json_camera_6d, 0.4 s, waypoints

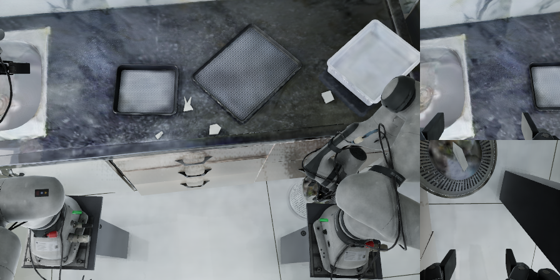R 438 221 1633, -22 51 83, 15 86 -48, 61. L -535 -195 1030, 2 -18 98, 100 5 -1, 89. Camera 1326, 1 -32 -95
{"right": {"position": [0.438, 0.221, 1.633], "rotation": [0.963, -0.019, 0.268, 0.152, 0.861, -0.485], "gripper": 0.061}, "left": {"position": [-0.535, -0.195, 1.030], "rotation": [0.051, -0.982, -0.184, 0.999, 0.053, -0.008], "gripper": 0.089}}

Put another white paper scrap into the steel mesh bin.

{"right": {"position": [0.328, 0.190, 1.489], "rotation": [0.967, -0.150, 0.204, 0.236, 0.824, -0.515], "gripper": 0.056}, "left": {"position": [-0.534, -0.195, 1.030], "rotation": [0.051, -0.982, -0.184, 0.999, 0.053, -0.008], "gripper": 0.089}}
